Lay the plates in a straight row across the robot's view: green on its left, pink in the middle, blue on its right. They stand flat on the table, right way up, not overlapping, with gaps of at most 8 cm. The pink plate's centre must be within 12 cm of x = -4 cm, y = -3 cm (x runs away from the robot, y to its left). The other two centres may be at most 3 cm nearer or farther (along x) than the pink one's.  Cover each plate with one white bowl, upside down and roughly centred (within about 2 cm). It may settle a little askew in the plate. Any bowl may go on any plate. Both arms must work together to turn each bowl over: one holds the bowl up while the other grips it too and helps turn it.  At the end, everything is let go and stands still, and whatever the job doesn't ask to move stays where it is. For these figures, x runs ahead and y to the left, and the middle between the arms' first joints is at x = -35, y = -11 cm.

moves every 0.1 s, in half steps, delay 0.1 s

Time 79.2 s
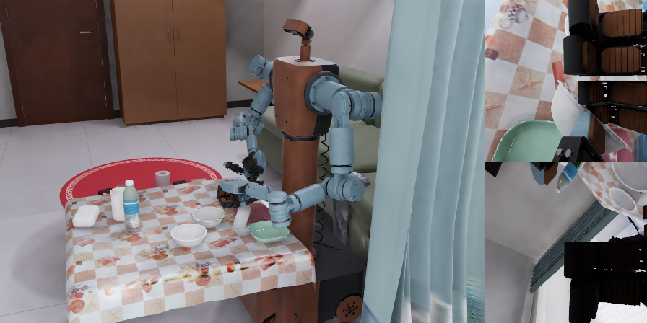C520 R487677706421453461463487592130e494656829 L494691652505600492416509554000e576662629

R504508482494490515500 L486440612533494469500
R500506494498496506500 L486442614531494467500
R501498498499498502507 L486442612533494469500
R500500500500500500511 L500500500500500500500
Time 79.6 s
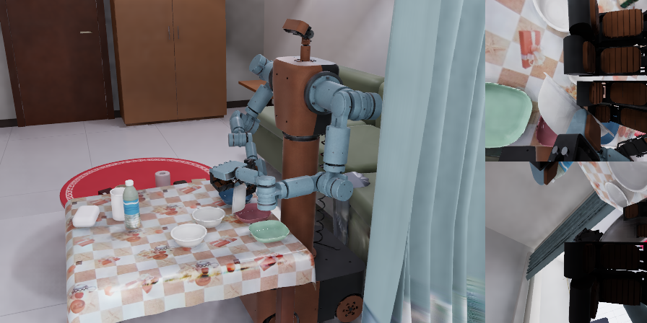C520 R488683705427448456458483589114e490653827 L488678672523596512415514551000e570662638

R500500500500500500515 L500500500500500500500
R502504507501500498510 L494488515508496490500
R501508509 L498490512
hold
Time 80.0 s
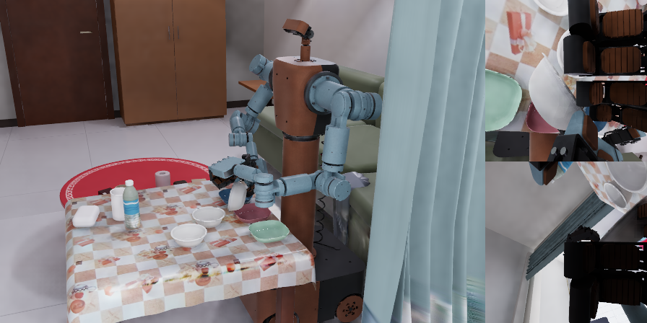C520 R489682705427448456458483589128e490653827 L489677676528595516416516552000e569662641

hold
hold
hold
L486492497500496504500
L472484494502492507500
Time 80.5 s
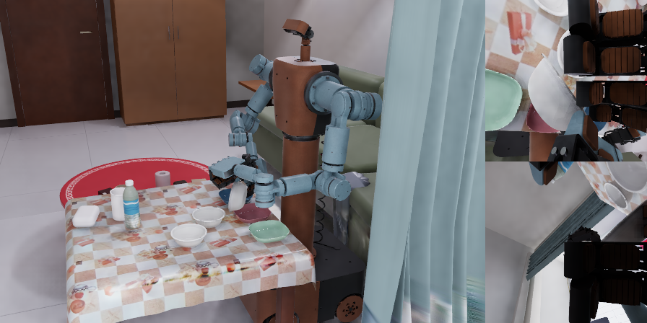C520 R489682706427448456458484589130e490653828 L488677675527595517415515551000e569661642

R498498499 L457472514505486510500
R496498499498502499500 L445464533507482515500
R478494490483514489500e536520496 L445462546509482516500
R460490481466526481500 L445462550509480516500
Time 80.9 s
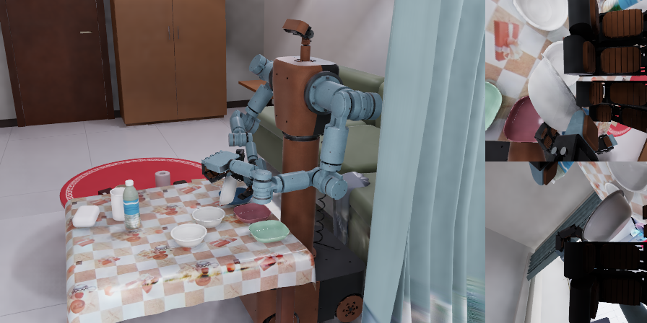C520 R487682705425447459460487591130e491654827 L478670679516596523409505542000e567661648

R448492479457526471500 L448462553509480516500
R441488474451520471500 L450462554509480516500
R450488475461510479500 L453464551508482514500
R465490481469502484500 L456466550508484514500
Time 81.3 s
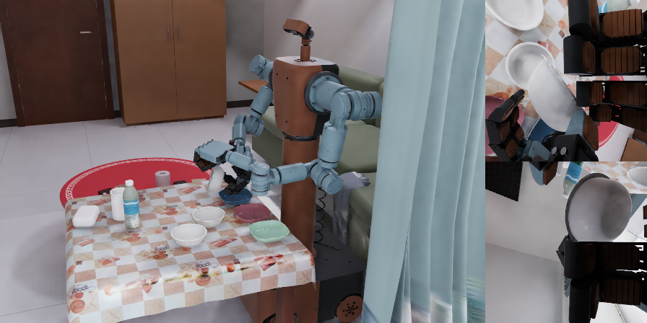C520 R475679701411456490478524594130e495656821 L467663689500596529404492527000e567658662

R481494489483500494500 L468474535507488511500
R494498493 L481484523507492505500
L492494510
L499498504e502502494
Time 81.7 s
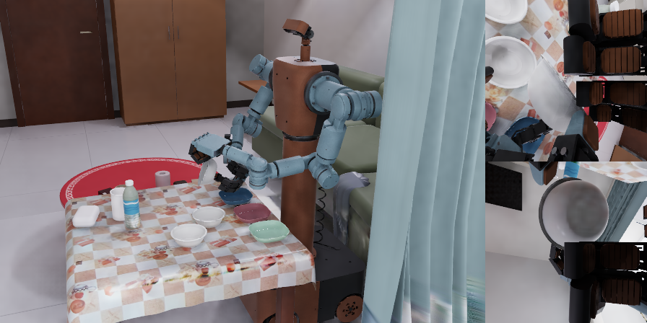C520 R471678699409460495480535592130e493654815 L461658696491594532403485519000e567655671

Le502504490
hold
hold
hold
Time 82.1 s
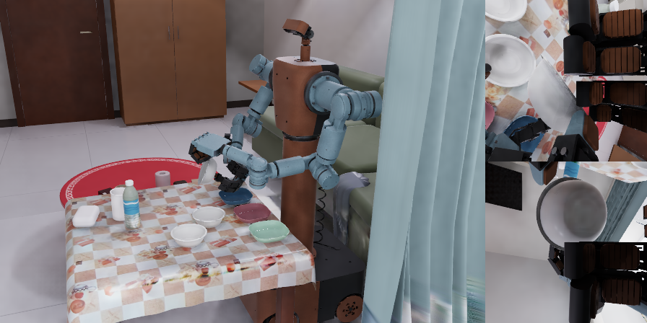C520 R471678699409460495480535592130e492654815 L461658696491594532403485519000e567655670

R484492498500500494500
R465484496500500489500
R459478496
R457480495
R468486495501500503487
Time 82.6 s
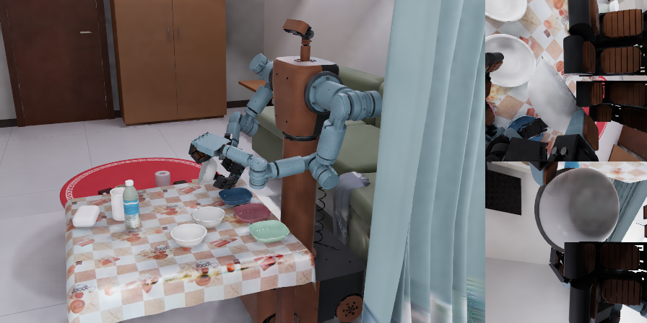C520 R465674697407464495481537591130e489651815 L461658696491594532403485519000e567655670

R480490497501500503487
R492494499500500500460
R496496499500500500460
R498498499500500500460
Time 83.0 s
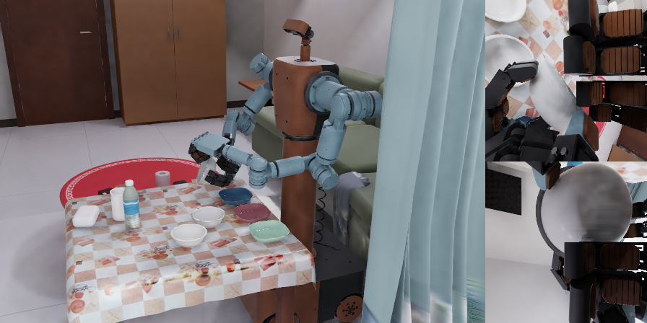C520 R461674697407464495481535592101e486649814 L460657696491594533403484518000e567655670

R500500500500500500460
R500500500500500500460
hold
R502502501502500490490 L498504499500500487500
R506506502504500478490 L494508500502502477500
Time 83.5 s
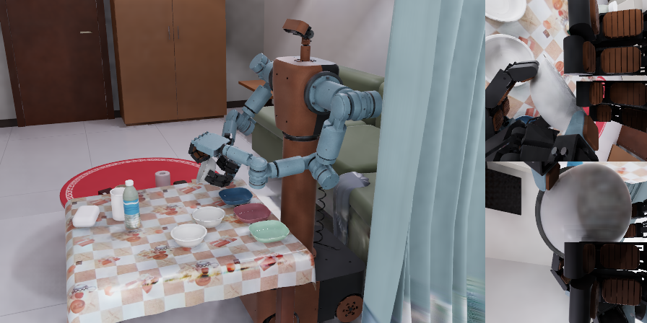C520 R461675697406467494482535592100e485649815 L460658696495594534402489518000e565655669

R510510502506500462490 L486516497505500463500
R510514502508500450490 L481524495508500450500
R512514502509500441490 L479530492506500443500e437478464
R512514502510500438490 L479532494508500439500e428466465
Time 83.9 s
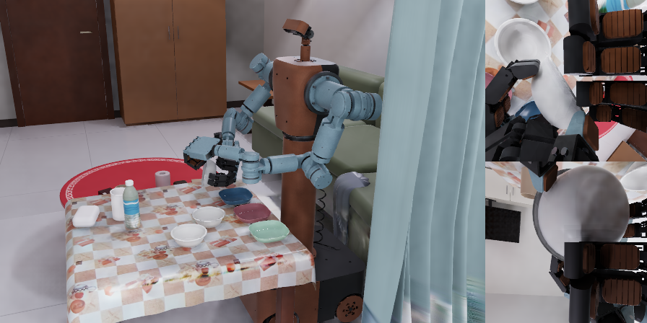C520 R464679698400505493496533594099e481646817 L457663696530587540405523520000e556651665

R512514502510500438490 L481540493508500439500
R510514502509500440490 L483542494508502439500
R506512500509498446490 L484538496506502443500
R504510501509498452490 L488538498507500447500
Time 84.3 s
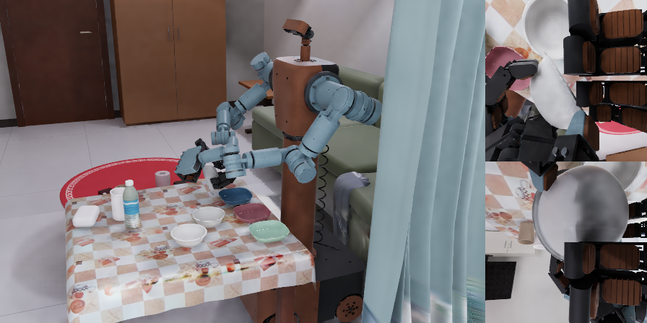C520 R468682698412548495509526596099e474639816 L455671696562564545422559523000e543643659

R499506502506500466490 L494528498506500462500
R498502499504500478490 L497516497505500476500
R498500499502500490490 L498508499502500488500
R496498499
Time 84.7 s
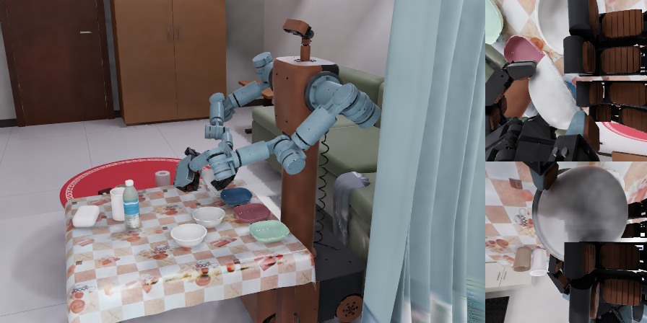C520 R469684698427568497514519597099e466628813 L453677695576544547440576526000e533633653

hold
hold
hold
L501500498500502500540
L500500500500502500540
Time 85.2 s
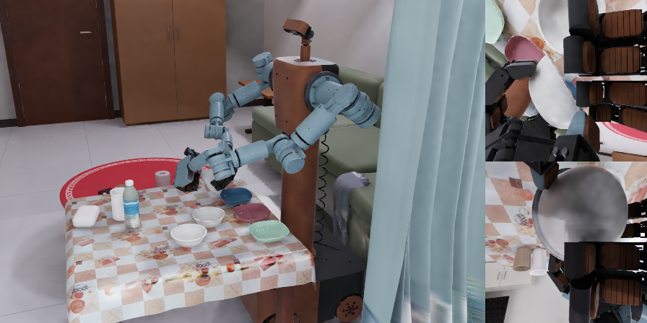C520 R469684698427568497514519597099e466628813 L453677695577544547440576526003e532632652

L500500500500500500538
L500500500500500500527
L500500500500500500524
L500500500500500500523
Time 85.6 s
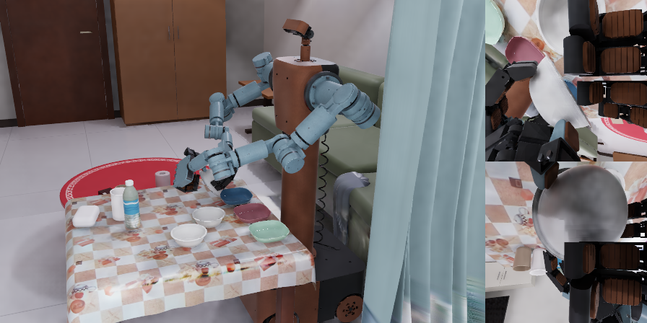C520 R469684698427568497514519597099e466628813 L453677695577544546440576526021e532632652

L500500500500500500523
L500500500500500500522
L496496492500500500522
L491492484500500500522
L471478451499500502521
L456466422497500501507
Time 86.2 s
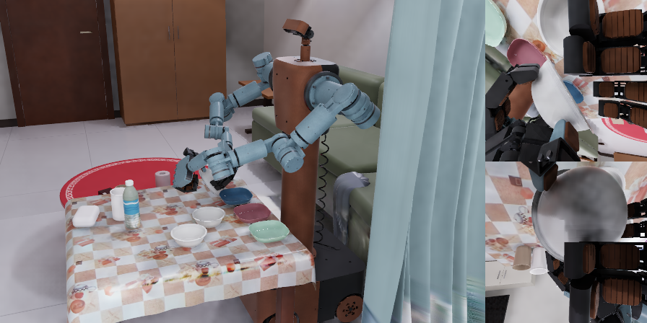C520 R469683698426567497514519597098e466628813 L452677692577544545441576526041e531631650

R523490502500502496490 L470490414485494518500
R523490502 L495506449483496524500
R537488503499502491490e528548521 L518540451473498533500
R568500495492516465490e576598526 L518548434461492548505
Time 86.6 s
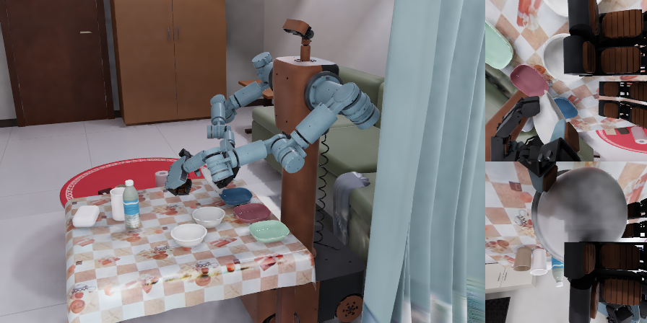C520 R472681698428569498515519597098e470633815 L448676677569559541430570516044e533632645

R598518487484528434490 L525558432453486551505
R612536486488524423490 L527556438451486546505
R605540486490520428490 L529558438449486541500e610570538
R597542485496514435490 L528558440444486535500e602552531
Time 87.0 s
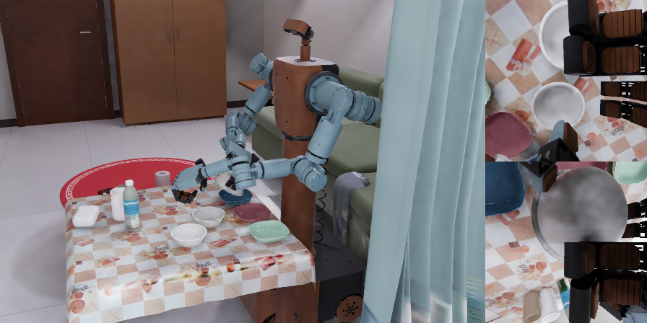C520 R493687696470595500542513590098e487651817 L452688660533593513408535485049e556654652

R595550486503506435490 L530558441445484527500
R557552489503504450490 L527554444445488522500
R523554496506502466490 L526554446446492519500
R504534500504500482490 L518538462462496511500
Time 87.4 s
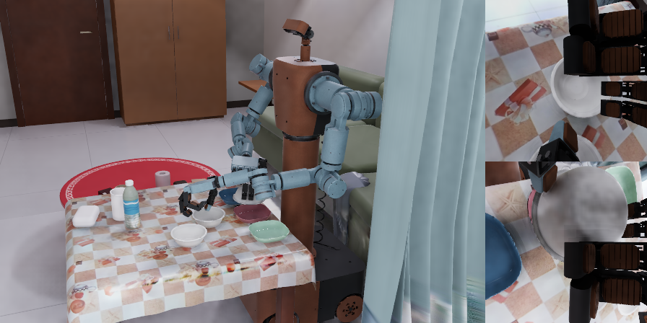C520 R506696693509600502548494588098e491653814 L456697648517596479406509468050e572662652

R498514499 L513526477475498506500
L504512489488498504500
L501504496
hold
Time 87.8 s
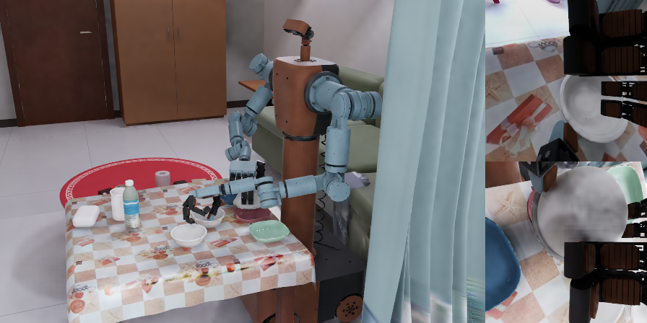C520 R506699693513599503547491588098e489651811 L458702644513593464406500465050e577663644

hold
hold
R503518499 L501528498492502486500
R503538497498500499490 L502558494484502473500
R501542498 L500560500494498483500
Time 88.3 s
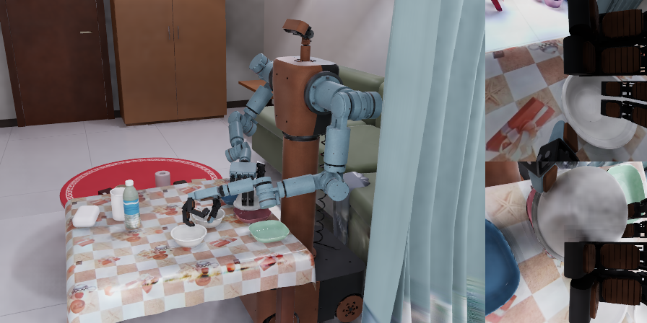C520 R506701693514599502547491588098e489650810 L458706643519589459406505466050e575663645

R498538499 L499556502
R501530498 L500542496
R500524500 L500526496
R500510500500500500531 L495510496498502499460
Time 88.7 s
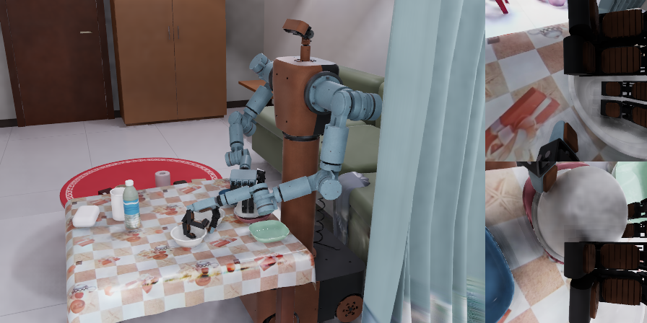C520 R506709693514599502547492588098e489650807 L458717644524588459407509465050e571661642

R500500500500500500531 L493502495498502499460
R500498500500500500526 L494500498500500500492
L498500499500500500494
hold
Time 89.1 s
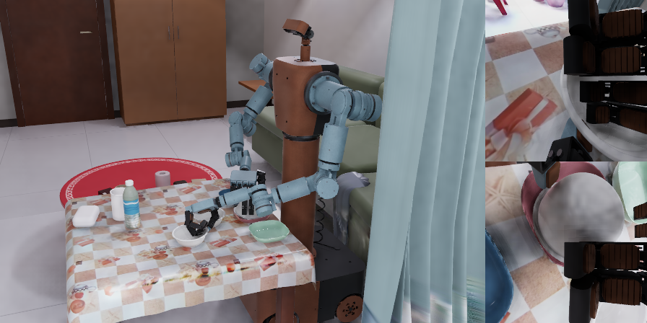C520 R506709693514599502547492588117e490650806 L458718643524588458406509466003e569660640

hold
hold
R500476500 L500486500
R500450500 L500472500
R499440502496492528500 L502448505504500500500
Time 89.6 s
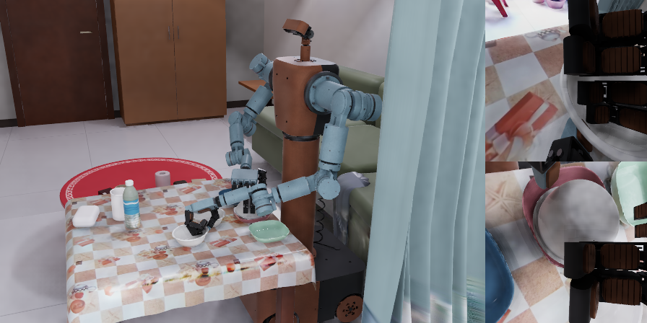C520 R507706692512599503546492588117e489650807 L458716642524587457406509466003e570661643

R495442507492484557500 L504426506507502498500
R497452509491482565505 L513424522521510495500
R494466511492484567505 L523428536532520493500
R493472512492486567505 L529432543535522492500
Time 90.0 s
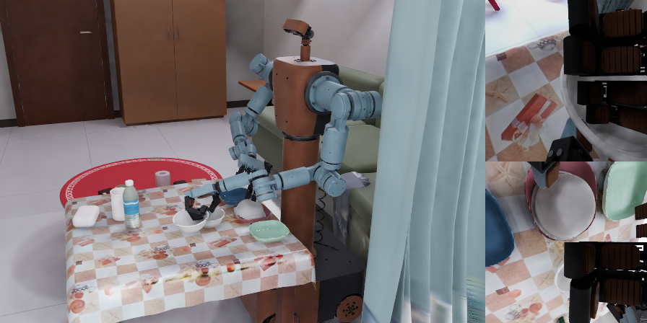C520 R505694694463593495532518593121e491652814 L460699648523592468404517477003e570660658

R493472514494486568500 L531438548533524491500e482494502
R490474516499488568500 L532442552532524493500
R487476517499490568500 L532444557534524493500
R489478517501490566505 L534446557535526492500
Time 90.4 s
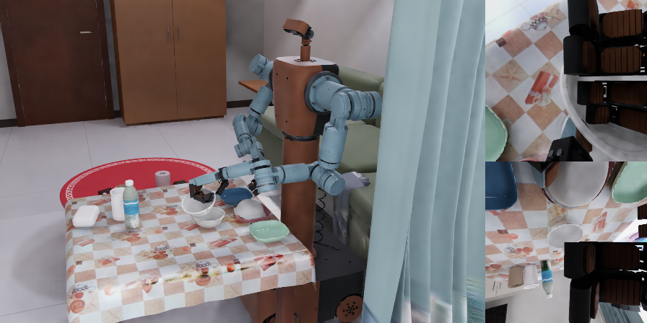C520 R503689697425565488512531594123e495655818 L467688659526596487403526498003e567660658

R489480519504490565505 L535448556535524492500
R487480519507490562505 L534450557535524492500
R484480520511490564500 L534452559535526492500
R484478520511488562500 L534452559535526492500
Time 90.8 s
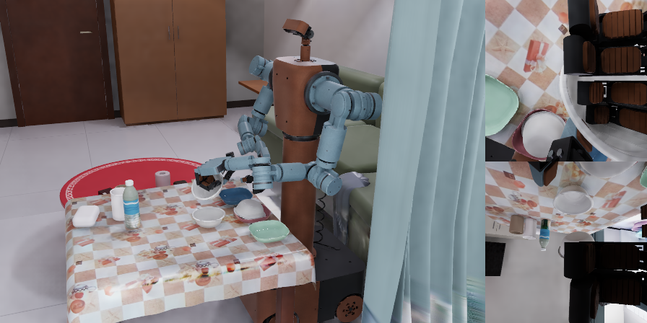C520 R500684700404519482488527595128e500658823 L475677672532595508407529524003e563658655

R486480520512488560500 L535452560535524492500
R484480520514488561500 L534454557532524493500
R482480519516486561500 L532456557531522492500
R482480519517484557500 L525466543524516494500
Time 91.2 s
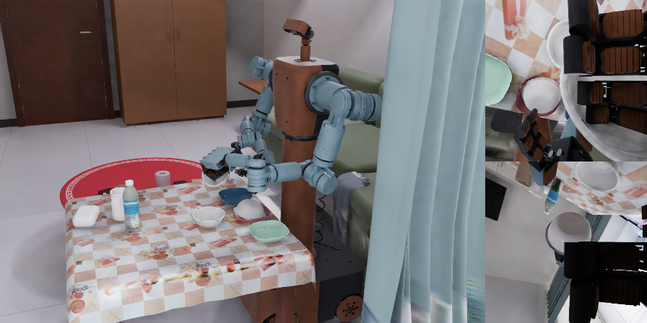C520 R497679705407475472470507595128e503659828 L483667685541588524416526548003e559657654

R482480519517484553500 L516476532518512496500
R487484512511488538500e499500515 L508486518510508497500
R491490507506492524500e513504511 L504494508
R498500506504498508500
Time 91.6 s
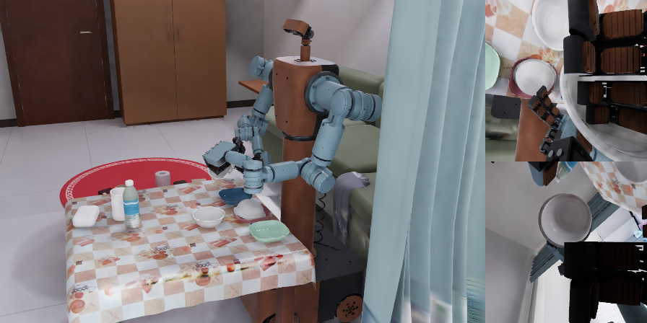C520 R494676708426448458461484591129e500658831 L486663690545584531421522557003e557655655

hold
hold
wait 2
R472482483504492501500
R446466467508484503500
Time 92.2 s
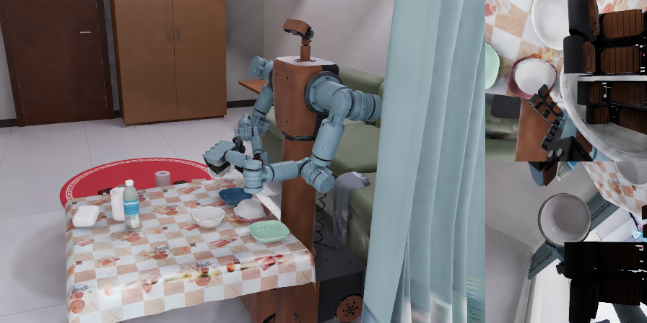C520 R493675708426448457460483590129e498657831 L486662690545584531421522557003e557655655

R430456464508482507500
R430458464510484508500
R443466469506492507500
R461474473e444432467
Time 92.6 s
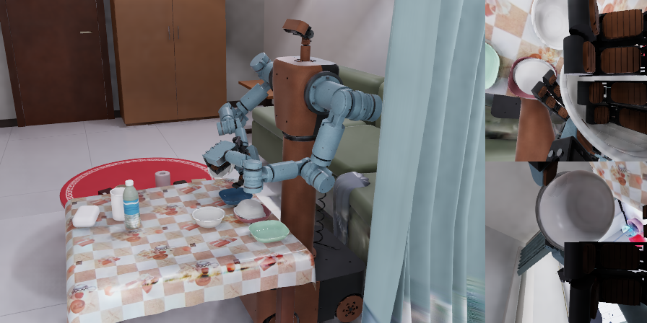C520 R480666700434448446450477584129e476642823 L486662690545584531421522557003e557655655

R479486482500500500488e461448473
R485488488499498502488
R494496493500500500460
R497496497500500500460
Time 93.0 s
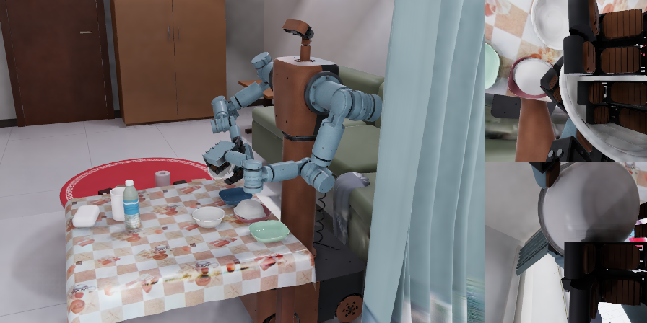C520 R475664697434448446450476583111e468633819 L486662690545584531421522557002e557655655

R501498498500500500460
R500500500500500500460
R500500500499500502460
R500500500
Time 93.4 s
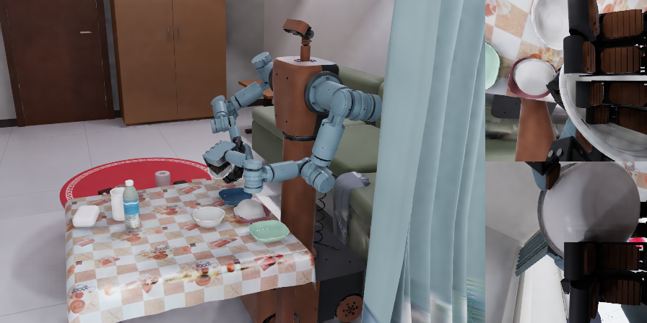C520 R475664697434448445450475583104e468632819 L486663690545584530421522557001e557655655

hold
Re494492498
Re494492498
hold
